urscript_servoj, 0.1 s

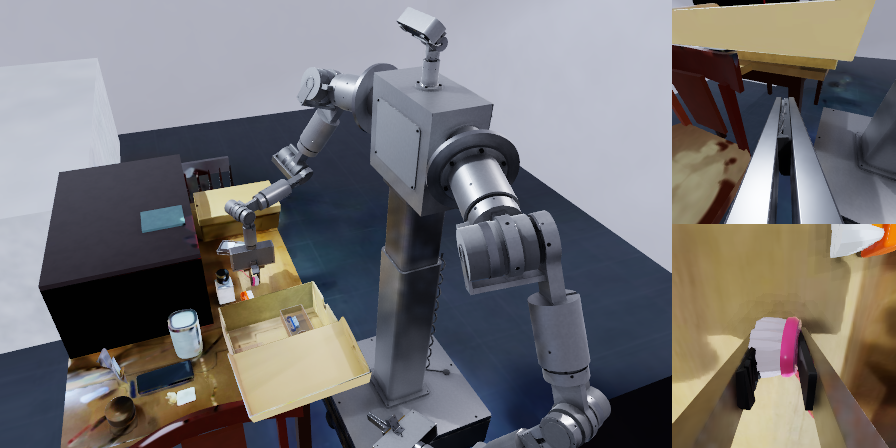R joints 109 -59 -109 -70 29 84 -65, 438 -420 21, 0 0 -100, 100 -4 0, 22. L joints 105 56 -41 -56 -4 -49 -5, 283 339 68, 36 -90 -24, -93 -37 0, 0. Torso joints 238. Base. Camera 698 1115 1333, -30 -77 -56, -93 37 0
servoj([1.8980, -1.0232, -1.9109, -1.2222, 0.5002, 1.4702, -1.1283]) # right
rq_move(196) # right
servoj([1.8327, 0.9807, -0.7129, -0.9709, -0.0643, -0.8524, -0.0903]) # left
rq_move(255) # left
set_torso([0.238])
set_base([0.000, 0.000, 0.0000])

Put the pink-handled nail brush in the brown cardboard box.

servoj([1.8982, -1.0232, -1.9091, -1.2544, 0.4996, 1.5042, -1.1244]) # right
rq_move(210) # right
set_base([0.000, 0.000, -0.0004])
